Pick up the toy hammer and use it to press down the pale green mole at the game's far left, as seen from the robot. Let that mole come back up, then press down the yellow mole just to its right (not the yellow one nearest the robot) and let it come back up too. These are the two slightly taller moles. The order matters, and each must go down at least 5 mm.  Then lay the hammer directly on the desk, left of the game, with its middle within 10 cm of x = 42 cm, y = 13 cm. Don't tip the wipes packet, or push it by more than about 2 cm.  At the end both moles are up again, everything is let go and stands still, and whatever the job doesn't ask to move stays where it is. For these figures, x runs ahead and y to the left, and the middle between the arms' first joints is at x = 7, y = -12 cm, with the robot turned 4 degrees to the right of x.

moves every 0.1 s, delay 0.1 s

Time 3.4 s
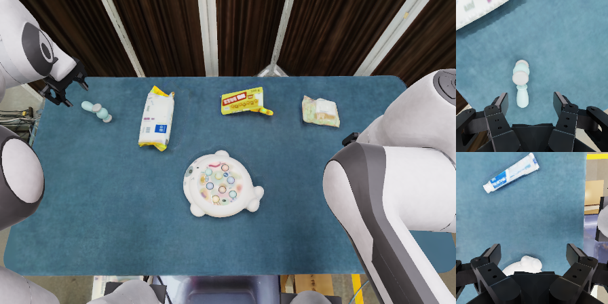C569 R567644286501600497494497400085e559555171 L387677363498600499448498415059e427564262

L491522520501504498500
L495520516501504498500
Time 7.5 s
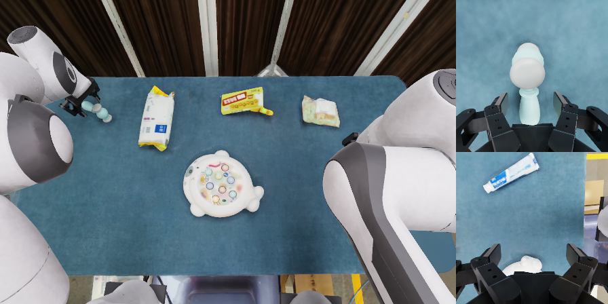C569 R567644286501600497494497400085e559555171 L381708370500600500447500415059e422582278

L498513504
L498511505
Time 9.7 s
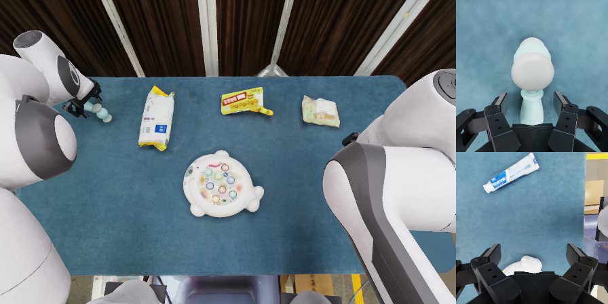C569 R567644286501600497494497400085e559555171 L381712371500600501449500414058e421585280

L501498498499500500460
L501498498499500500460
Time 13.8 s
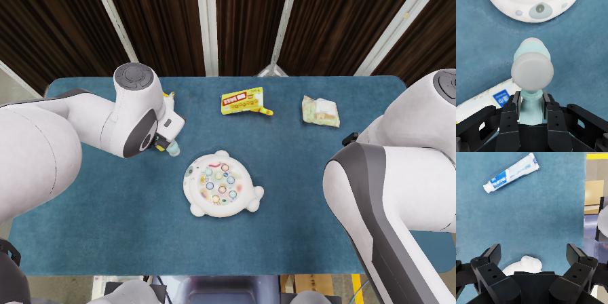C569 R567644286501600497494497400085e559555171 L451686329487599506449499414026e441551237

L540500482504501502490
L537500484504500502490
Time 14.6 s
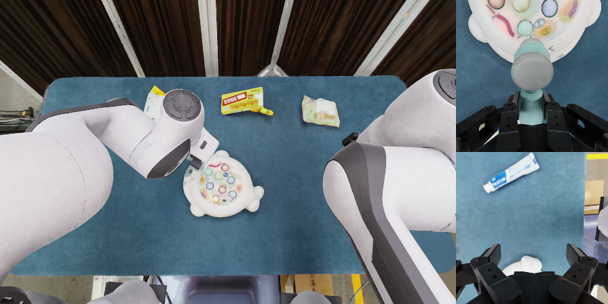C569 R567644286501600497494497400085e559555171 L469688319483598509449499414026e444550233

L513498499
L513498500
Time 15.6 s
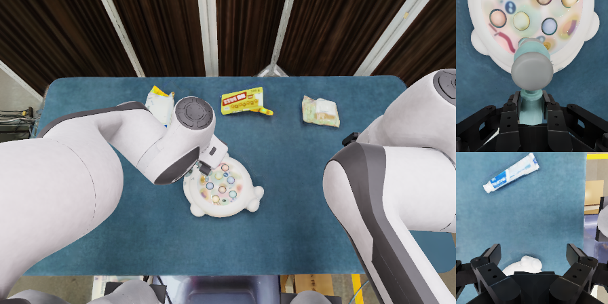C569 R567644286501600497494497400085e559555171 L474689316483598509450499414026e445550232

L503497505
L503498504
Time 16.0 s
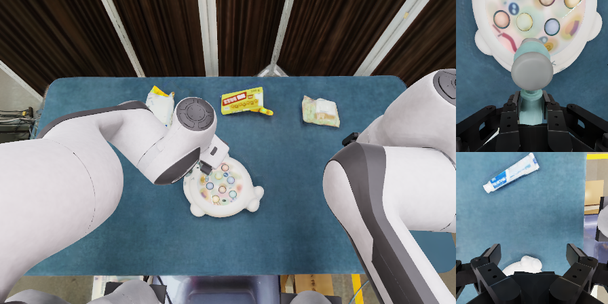C569 R567644286501600497494497400085e559555171 L475688316484598511449501414026e445550232

L499500502
L499500502
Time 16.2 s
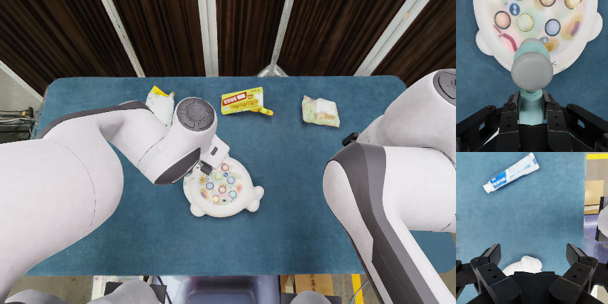C569 R567644286501600497494497400085e559555171 L475688316484598511449501414026e445550232

L499500502
hold
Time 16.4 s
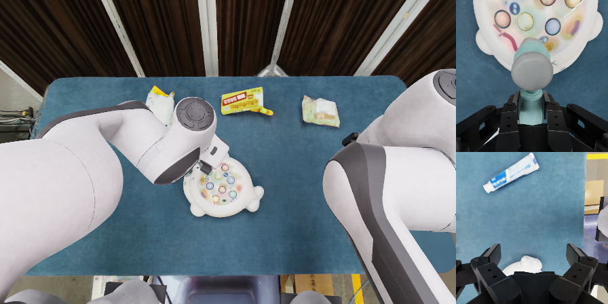C569 R567644286501600497494497400085e559555171 L474688317484598511449501414026e445550232

hold
hold
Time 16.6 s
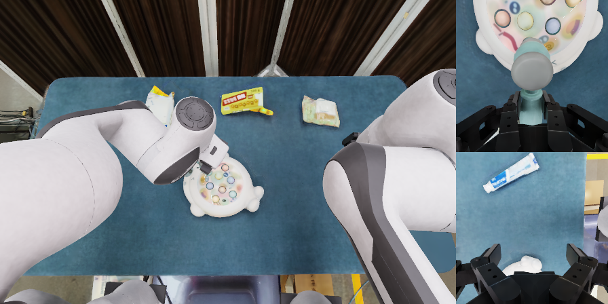C569 R567644286501600497494497400085e559555171 L474688317484598511449501414026e445550232

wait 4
L500507501
L501512501
L501516501
L502519501
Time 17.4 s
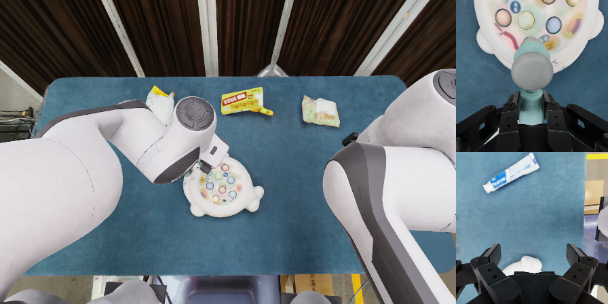C569 R567644286501600497494497400085e559555171 L474688317483598512449502414026e445550232

L502519501
L502519501
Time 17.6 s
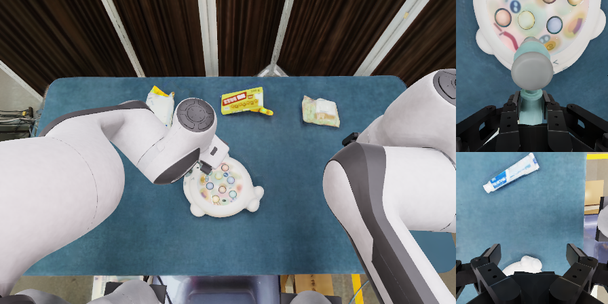C569 R567644286501600497494497400085e559555171 L474689317483598512448502414026e445550233

L501518501
L501518501
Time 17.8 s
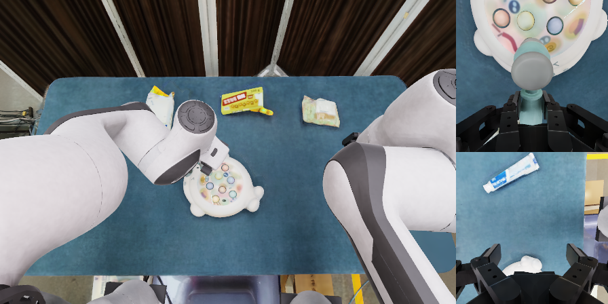C569 R567644286501600497494497400085e559555171 L475691317483598512448501414026e446551234

L501517502
L502515502
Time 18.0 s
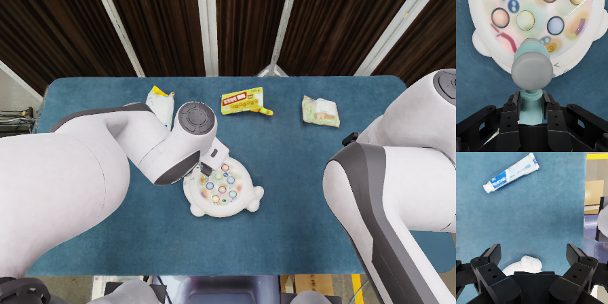C569 R567644286501600497494497400085e559555171 L474692317483598512448501414026e446551236

L502512502
L502509502
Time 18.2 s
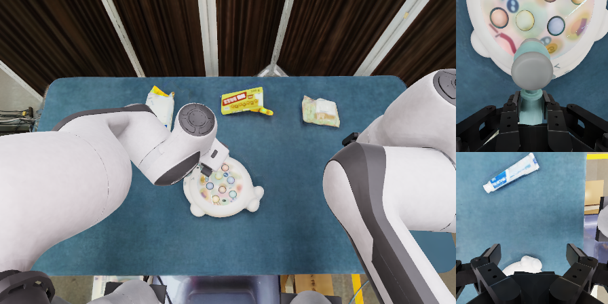C569 R567644286501600497494497400085e559555171 L474693317483598512448501414026e447551236

L502508502
L502508502
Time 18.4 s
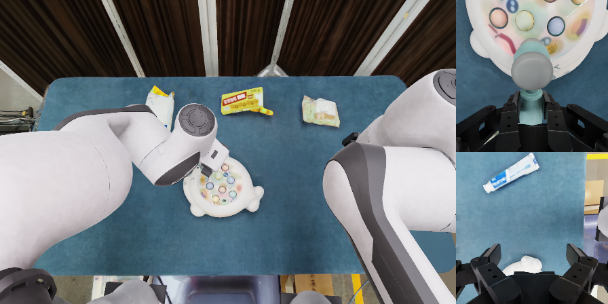C569 R567644286501600497494497400085e559555171 L475693317483598512448501414026e447551237

L501507502
L501506502
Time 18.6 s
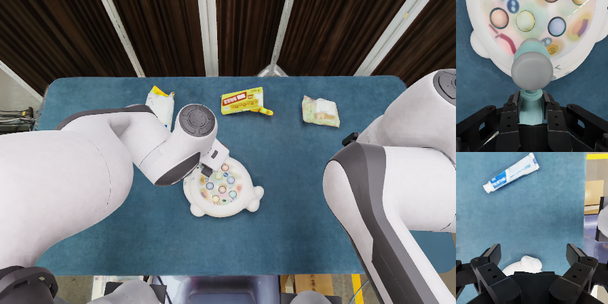C569 R567644286501600497494497400085e559555171 L475694317484598512449502414026e447552237

L500504502
L500502502
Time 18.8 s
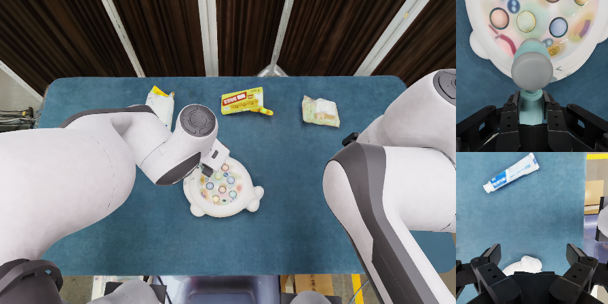C569 R567644286501600497494497400085e559555171 L475695317484598511449501414026e447552238

hold
hold
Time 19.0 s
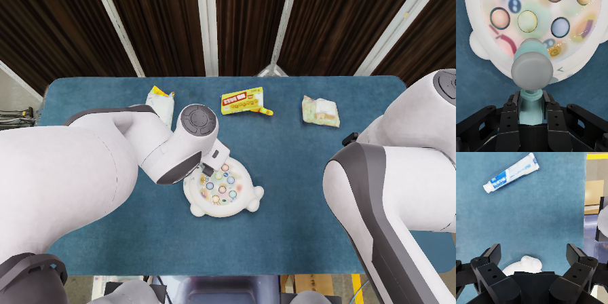C569 R567644286501600497494497400085e559555171 L475696317483598511449501414026e448552239

L499498500
L499498499
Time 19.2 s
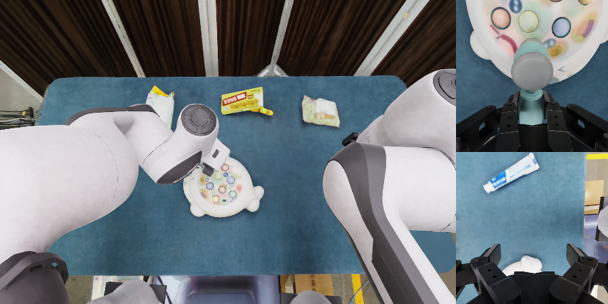C569 R567644286501600497494497400085e559555171 L475696318484598511449501414026e448552239

L499498499
L499498499
L499498499
L499498499
L499498499
L500489498
L502480498
L507473495
L512469492
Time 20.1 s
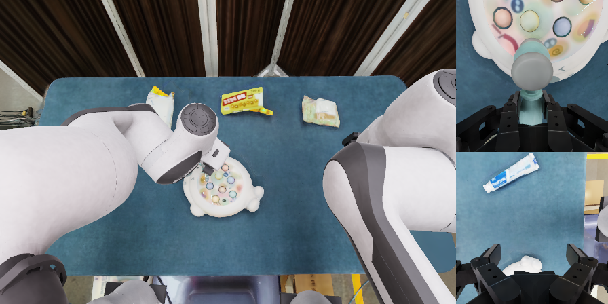C569 R567644286501600497494497400085e559555171 L475694318484598512449502414026e447552238

L520476487
L526486483
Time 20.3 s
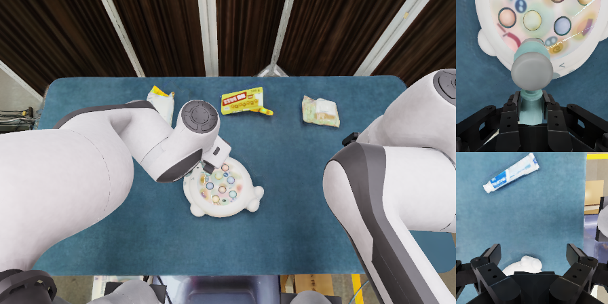C569 R567644286501600497494497400085e559555171 L476691319483598513449502414026e447551236

L523494483
L518503485
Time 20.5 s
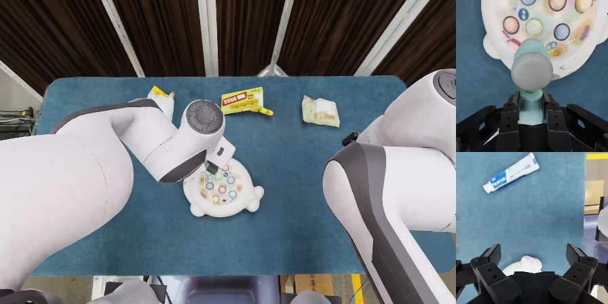C569 R567644286501600497494497400085e559555171 L479689318483598514448503415026e446551234

L512508488497499500490
L508512490497498500490
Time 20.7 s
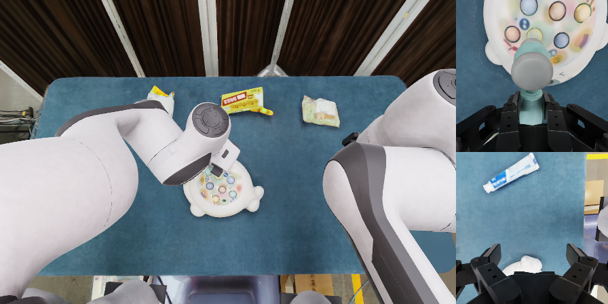C569 R567644286501600497494497400085e559555171 L481689317483598514448503415026e447551234

L507515490497499500490
L507515491497499500490
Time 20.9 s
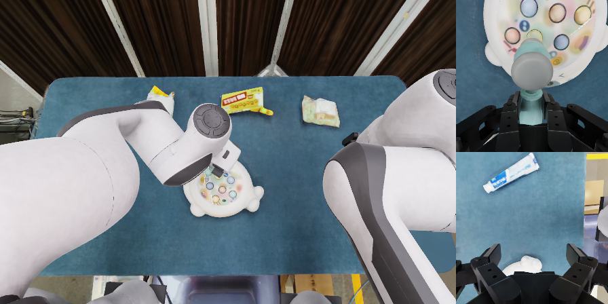C569 R567644286501600497494497400085e559555171 L481689316483598514448503414026e447551234

L508515492
L508515494
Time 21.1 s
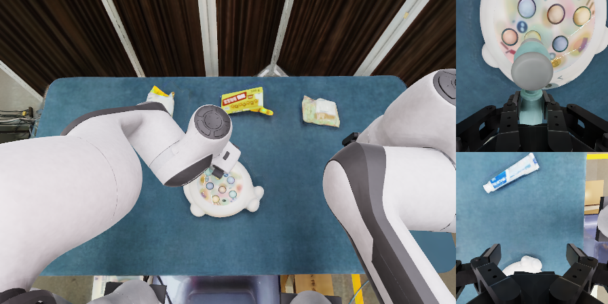C569 R567644286501600497494497400085e559555171 L481691316483598513449502414026e448551235

L508515495
L507513496
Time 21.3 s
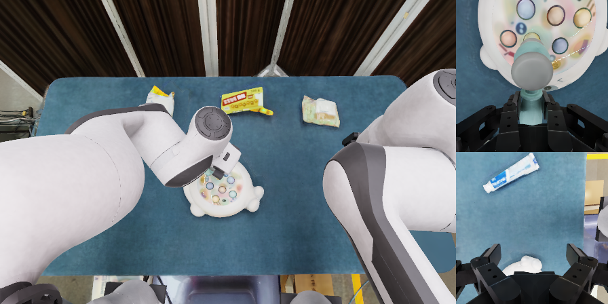C569 R567644286501600497494497400085e559555171 L481692315483598512449502414026e448552236

L507510496
L506507497
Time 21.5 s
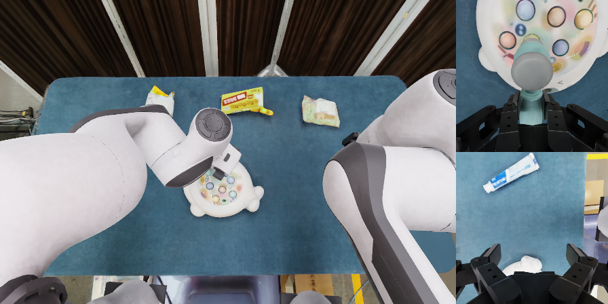C569 R567644286501600497494497400085e559555171 L482694315483598512449502414026e449552237

L506506497
L506505497
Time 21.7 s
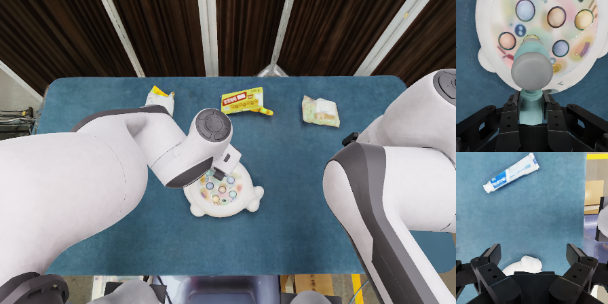C569 R567644286501600497494497400085e559555171 L482694315483598512449502414026e449552237

L506505497
L506505498
L505504498
